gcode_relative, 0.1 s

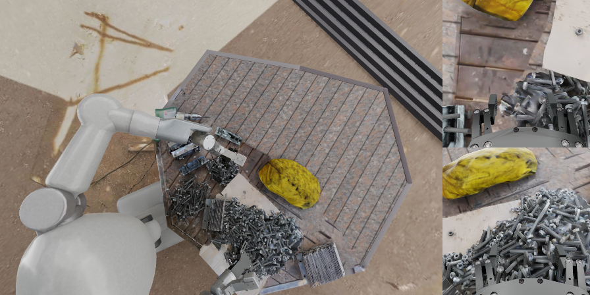R 465 -224 184, 82 13 -56, 15 -99 -1, 69. L 545 165 102, 39 -46 -80, -76 -65 1, 61. Camera 474 155 970, 4 11 -99, 93 -38 0

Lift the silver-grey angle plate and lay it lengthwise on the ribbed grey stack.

T2 G91 G1 X0.9 Y13.9 Z-0.2 A0.0 B0.0 C0.0 S61.7
